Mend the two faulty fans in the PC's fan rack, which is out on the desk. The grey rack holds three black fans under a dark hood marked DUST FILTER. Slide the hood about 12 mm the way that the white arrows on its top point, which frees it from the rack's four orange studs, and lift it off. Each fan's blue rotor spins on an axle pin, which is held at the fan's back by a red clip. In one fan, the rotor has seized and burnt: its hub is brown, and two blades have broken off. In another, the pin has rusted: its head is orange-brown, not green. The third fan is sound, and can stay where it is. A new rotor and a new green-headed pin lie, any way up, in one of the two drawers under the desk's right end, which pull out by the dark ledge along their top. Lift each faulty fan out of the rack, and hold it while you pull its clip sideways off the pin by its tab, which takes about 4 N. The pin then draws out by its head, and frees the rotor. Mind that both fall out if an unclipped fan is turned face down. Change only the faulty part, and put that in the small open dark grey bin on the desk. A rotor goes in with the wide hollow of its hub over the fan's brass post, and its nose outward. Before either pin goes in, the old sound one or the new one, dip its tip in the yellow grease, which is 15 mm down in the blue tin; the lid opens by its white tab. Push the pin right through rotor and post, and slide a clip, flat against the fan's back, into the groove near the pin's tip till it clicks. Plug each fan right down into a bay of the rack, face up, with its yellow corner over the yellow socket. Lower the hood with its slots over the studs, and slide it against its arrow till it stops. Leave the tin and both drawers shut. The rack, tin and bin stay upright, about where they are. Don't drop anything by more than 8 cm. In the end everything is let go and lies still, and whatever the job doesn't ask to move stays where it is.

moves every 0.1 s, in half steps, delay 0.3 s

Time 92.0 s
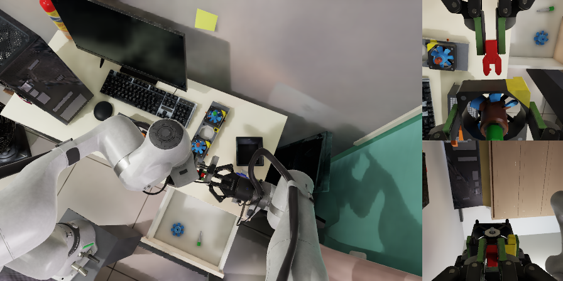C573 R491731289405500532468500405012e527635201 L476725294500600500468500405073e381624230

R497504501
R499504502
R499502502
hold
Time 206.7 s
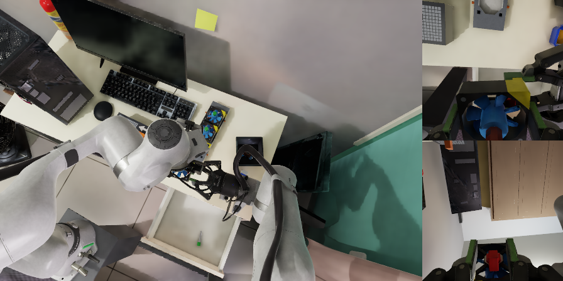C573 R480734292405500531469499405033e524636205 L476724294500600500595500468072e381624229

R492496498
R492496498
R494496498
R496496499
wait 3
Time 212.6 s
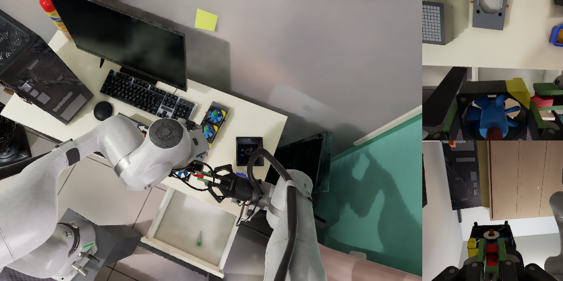C573 R490731288405501531469500405012e526635201 L476725294500600499595500468072e382624229

hold
hold
hold
hold
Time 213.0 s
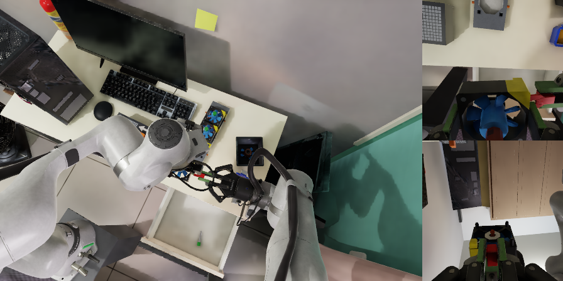C573 R491731288405500531469499405012e526636202 L476724294499600499595500468072e381624229

R517500493
R533500487
R579498474
R618498463
R646496453499502491490
R658494450495502484490
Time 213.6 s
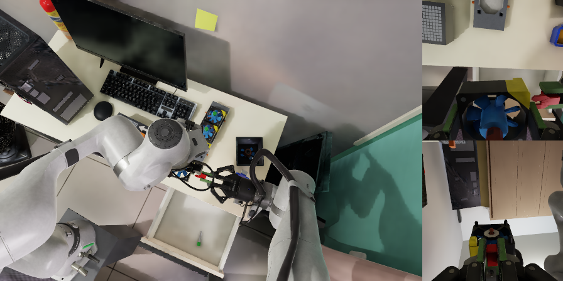C573 R495731287405501530470500405012e528636201 L476725294500600500595500468072e381624229

R653482447488502465490
R642470448481500448490
R625452447475502432490 L505514497500512500490
R615440448473504418490 L509528497500524500490
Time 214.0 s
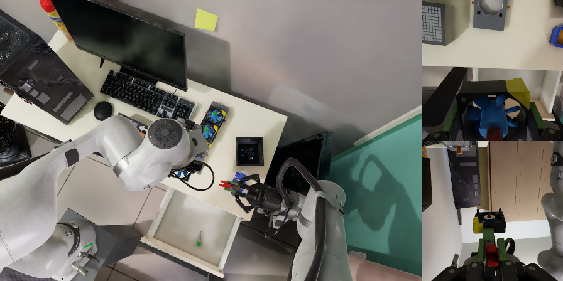C573 R519732278405508530469501405012e532635197 L476725294500600500595500468072e381624229

R605432447473504412490 L519560491500556500490
R601430443473506410490 L528588490497580501490
R601434443475508413490 L538612487496596501490
R603442446477508413490 L546624485493604502490
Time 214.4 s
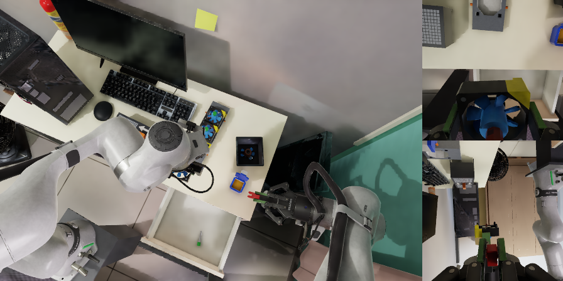C573 R540728268414545524472499404012e526630186 L476727294500600502591501459072e382624230

R593450451479506420490 L551628484491606501490
R581456460481506427490 L551628484491608501490
R563464471485504441490 L553626483491608501490
R551472478488504450490 L552622482491608501490
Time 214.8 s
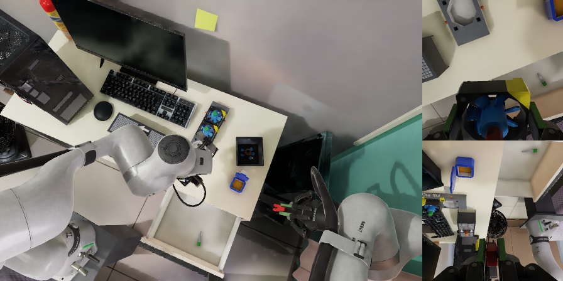C573 R557720259440578517471498404012e515625173 L479740293499600504566503425072e385625237

R532480485492504464490 L554620481491606501490
R519486491496504474490 L556618482492606500490
R503492497501506484490 L557612486490592499490
R496494501501506490490 L553608491490578499490
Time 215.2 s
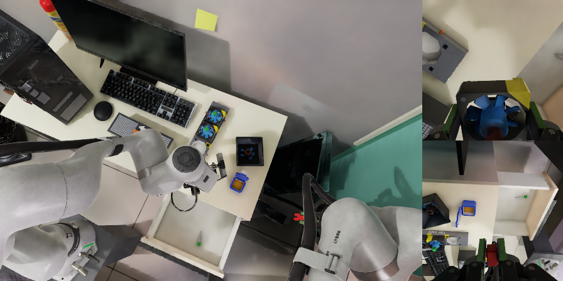C573 R570715252468595507471498404012e508623166 L484760291498600504508504400072e393629255

R489496501502506492490 L544596499492552500490
R487496502504504493490 L537584503492530498490
R487496502504504495490 L530564505494514498490
R487496502504504495490 L525548506496508499490
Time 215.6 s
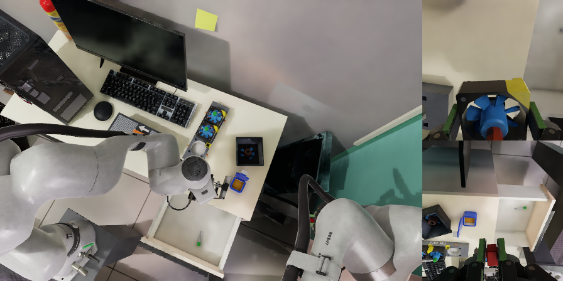C573 R572714251473596506471497404012e507623165 L488776288499600503466502406072e400636267

R487496500504504495490 L523532507
R490496499 L522524509
R494498498 L520516508
L520510508
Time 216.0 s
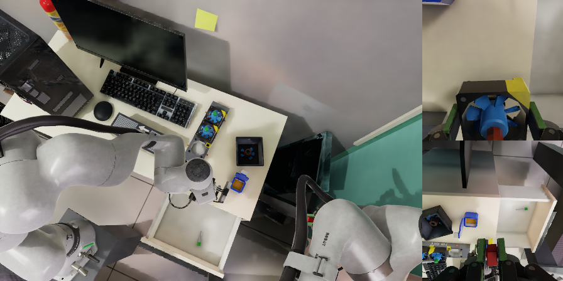C573 R572714252474596507470499405012e506623164 L489784288499600501461501408072e405641273

L519508506
R503502503 L519506506
R503502503 L519506506
R503502503 L519506506
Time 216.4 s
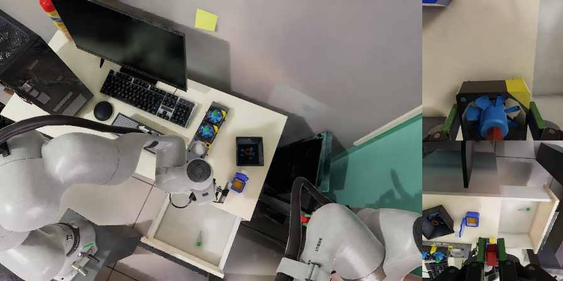C573 R570713251476597508469501405012e504623162 L490786288499600502459501409072e406642274

R503502503 L517508505
R503502503 L511508504
R503502503 L506506502
R503502503
